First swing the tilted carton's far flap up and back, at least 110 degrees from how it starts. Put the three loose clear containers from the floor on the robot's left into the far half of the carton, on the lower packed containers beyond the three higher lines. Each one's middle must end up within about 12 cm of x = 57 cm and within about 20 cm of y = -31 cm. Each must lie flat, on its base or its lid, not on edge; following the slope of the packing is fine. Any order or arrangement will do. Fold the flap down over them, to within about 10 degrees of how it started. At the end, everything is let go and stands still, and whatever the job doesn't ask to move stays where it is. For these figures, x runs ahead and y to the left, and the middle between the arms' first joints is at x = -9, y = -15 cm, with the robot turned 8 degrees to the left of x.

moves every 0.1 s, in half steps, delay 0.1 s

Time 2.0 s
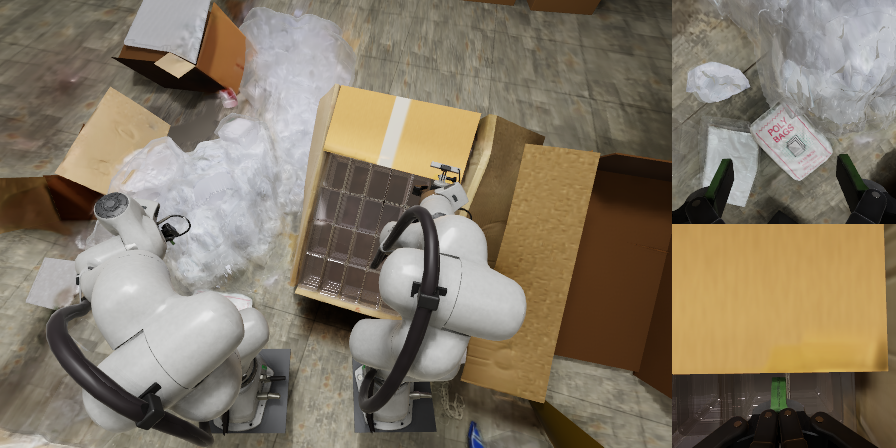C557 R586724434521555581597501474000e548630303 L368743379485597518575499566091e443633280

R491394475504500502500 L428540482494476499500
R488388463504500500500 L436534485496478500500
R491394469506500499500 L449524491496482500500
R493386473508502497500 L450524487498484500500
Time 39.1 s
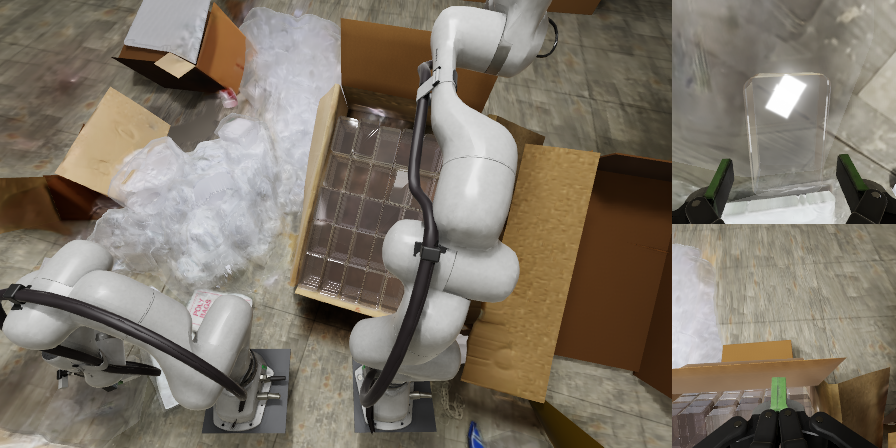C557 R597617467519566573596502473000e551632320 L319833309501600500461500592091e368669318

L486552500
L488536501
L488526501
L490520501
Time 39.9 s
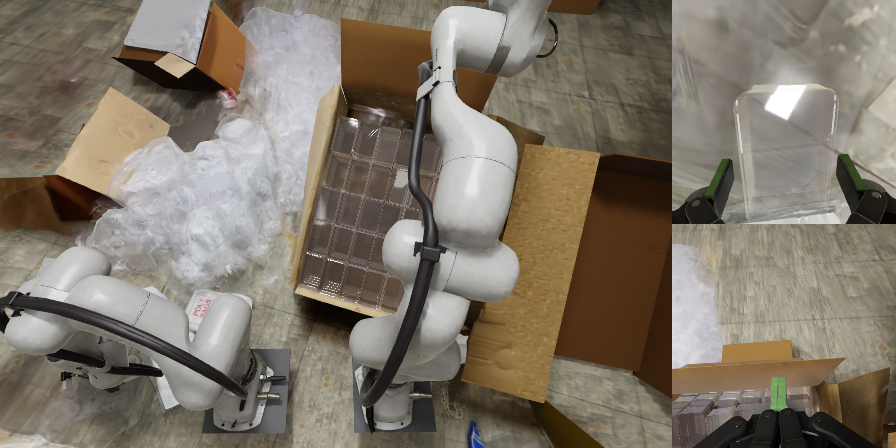C557 R597617467519566573596502473000e551632320 L317839309500600500461500592090e364675317

L498510500500498500460
L498502500500500500468
L500502500500500500473
L500502500500500500473
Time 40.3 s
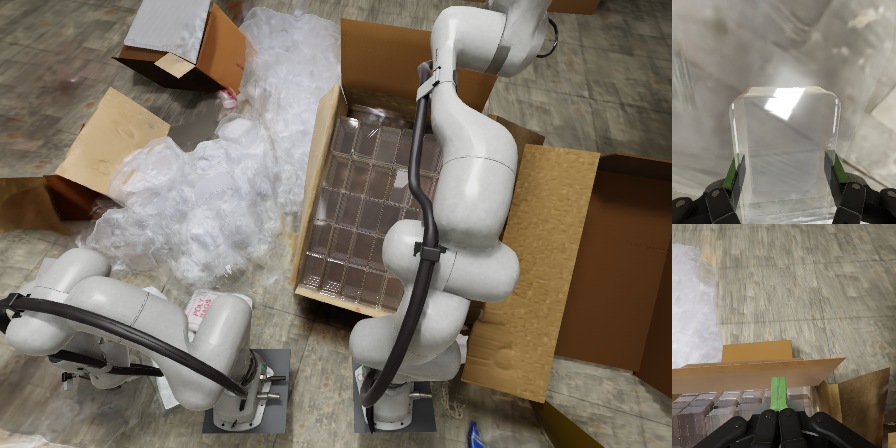C557 R597617467519566573596502473000e551632320 L317840309500600500460500592073e364676317

L500502500500500500473
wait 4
L500452502500504500490
L500402502500510500490
L503358506500526500490
L513322511500540498490
L528350513501532494490
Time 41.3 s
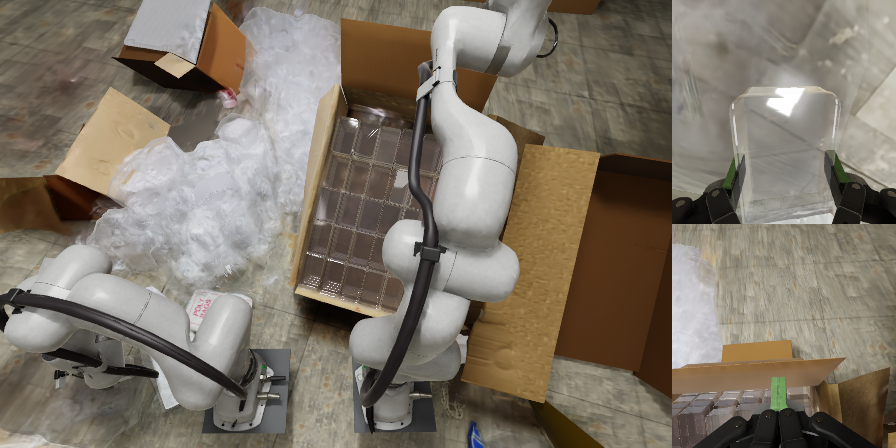C557 R597617467519566573596502473000e551632320 L313833309497600499467500594073e366671318

L540350514501536492490
L545350511501544492490
L545340509499552492490
L545328511501554492490
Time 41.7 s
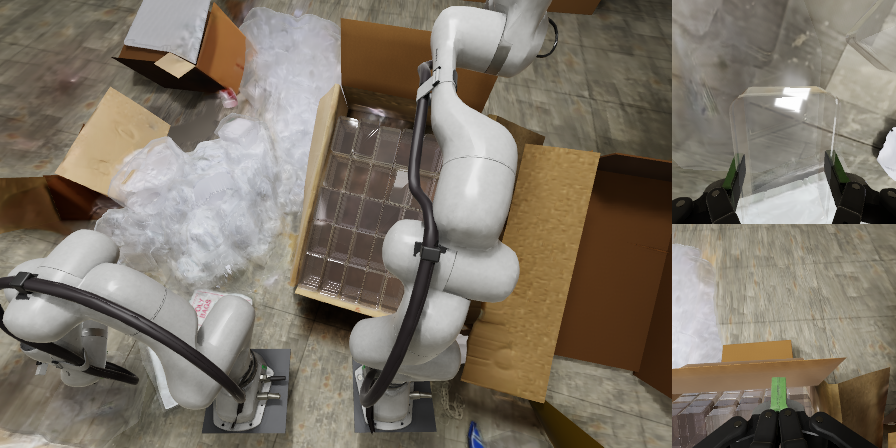C557 R597617467519566573596502473000e551632320 L311814311497600499487500599073e377657318

L547366511501538492490
L551366511503538492490
L553366510501544492490
L551374509501542492490
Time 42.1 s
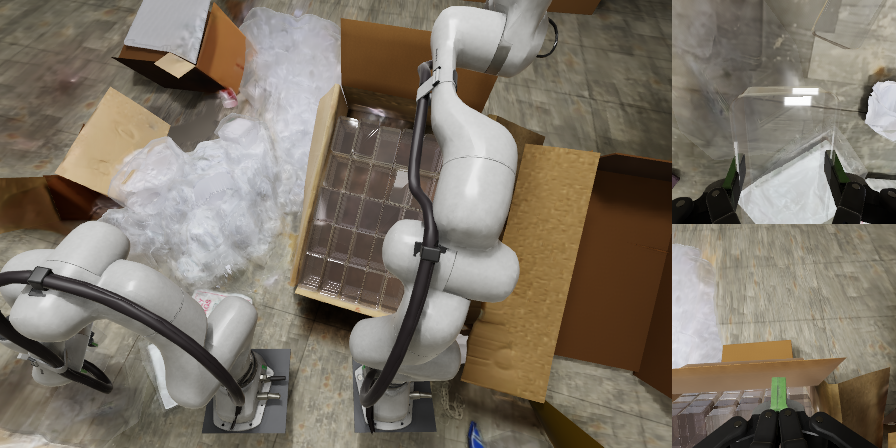C557 R597617467519566573596502473000e551632320 L311798312497600499507501600073e388647316

L549380509501538494490
L549416507501524494490
L551448503501514494490
L550472501501506492490
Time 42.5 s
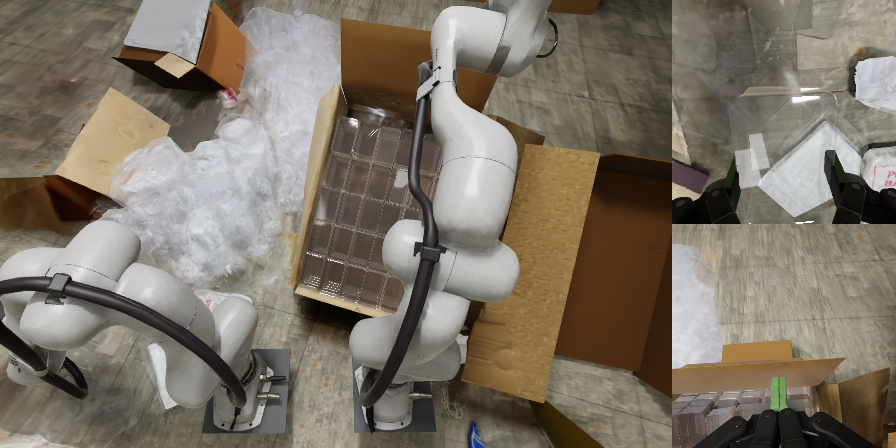C557 R597617467519566573596502473000e551632320 L311782313497600500527501596073e399639311

L546486499501504492490
L542488497499502492490
L540486500499502492490
L532484501
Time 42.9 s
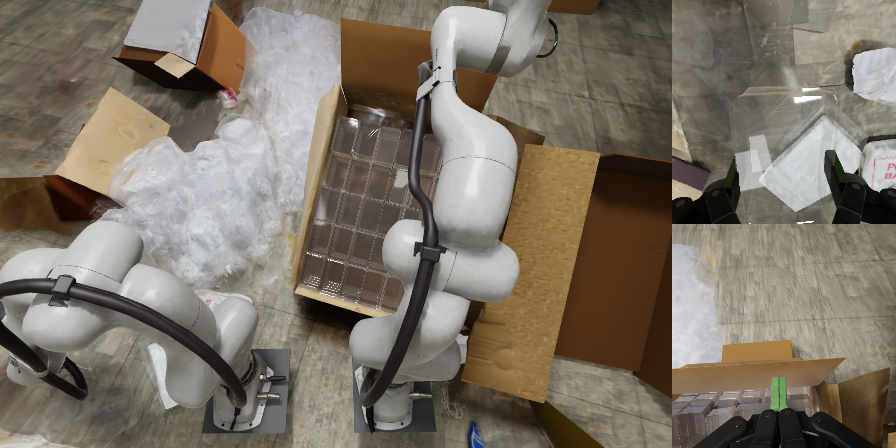C557 R597617467519566573596502473000e551632320 L314781313498600500529501596073e401638310

L522484502
L512488501
L506494499
hold
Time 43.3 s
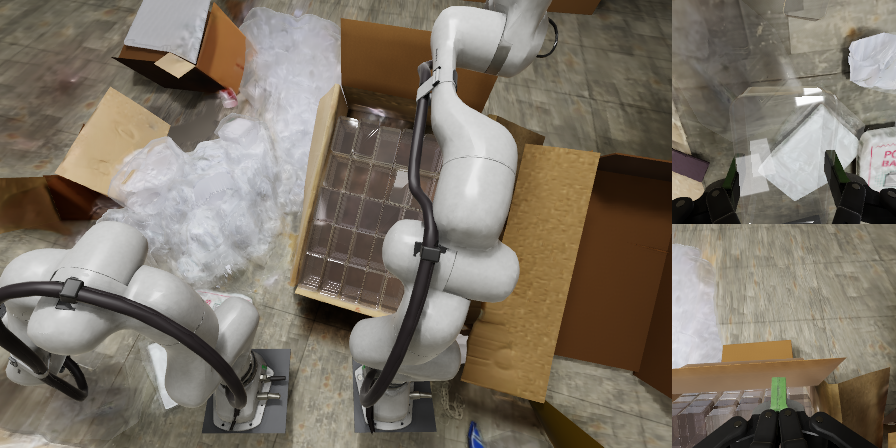C557 R597617467519566573596502473000e551632320 L317779313500600500530500595073e404636309

L498504500
L496504500
L494504501
L494504501
